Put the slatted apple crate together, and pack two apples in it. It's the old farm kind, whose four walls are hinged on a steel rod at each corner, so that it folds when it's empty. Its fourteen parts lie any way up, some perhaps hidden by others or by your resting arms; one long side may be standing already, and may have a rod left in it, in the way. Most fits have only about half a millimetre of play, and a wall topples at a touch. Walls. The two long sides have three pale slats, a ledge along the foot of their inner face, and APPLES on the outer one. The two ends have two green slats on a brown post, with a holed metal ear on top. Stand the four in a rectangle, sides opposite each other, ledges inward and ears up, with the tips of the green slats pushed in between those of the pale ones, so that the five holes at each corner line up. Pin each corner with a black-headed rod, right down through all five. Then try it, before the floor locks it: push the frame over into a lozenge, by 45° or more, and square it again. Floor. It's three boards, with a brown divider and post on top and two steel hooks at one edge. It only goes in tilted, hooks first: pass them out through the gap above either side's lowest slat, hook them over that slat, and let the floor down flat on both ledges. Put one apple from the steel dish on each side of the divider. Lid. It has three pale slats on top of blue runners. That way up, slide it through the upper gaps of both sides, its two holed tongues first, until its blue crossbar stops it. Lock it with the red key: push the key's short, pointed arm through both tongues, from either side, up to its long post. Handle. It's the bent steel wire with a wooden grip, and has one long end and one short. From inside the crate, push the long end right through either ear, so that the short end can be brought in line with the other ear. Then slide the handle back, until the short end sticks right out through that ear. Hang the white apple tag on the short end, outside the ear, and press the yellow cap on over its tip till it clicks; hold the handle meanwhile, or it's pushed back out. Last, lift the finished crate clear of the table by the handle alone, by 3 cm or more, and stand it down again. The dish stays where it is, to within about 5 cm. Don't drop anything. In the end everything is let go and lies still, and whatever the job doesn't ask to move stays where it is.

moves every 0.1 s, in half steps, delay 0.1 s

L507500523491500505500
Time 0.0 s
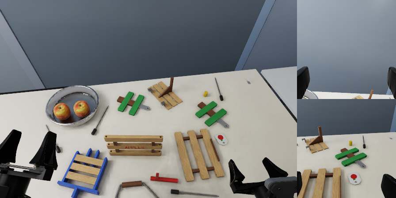C549 R572638311490517598599509509100 L434594308514476596594473479100

L517500544483502510500
L524502567476502515500
L529508580472504519500
L525510575474504519500
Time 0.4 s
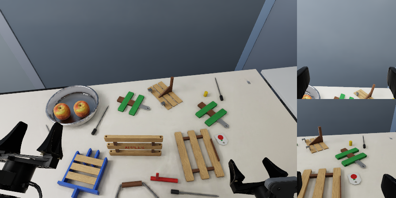C549 R572638311490517598599509509100 L437595317516488598595476481100

L525518577474504519491
L525522579474502515491
L525526581472502515495
L525530579472504515484
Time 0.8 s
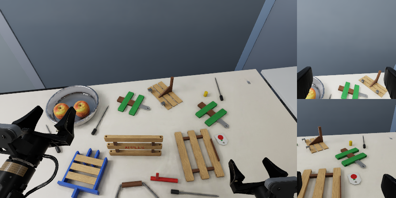C549 R572638311490517598599509509100 L441598330518504598597483483092

L527536578472504513484
L527540578472504513491
L520530555481504510500
L520530551483504508484
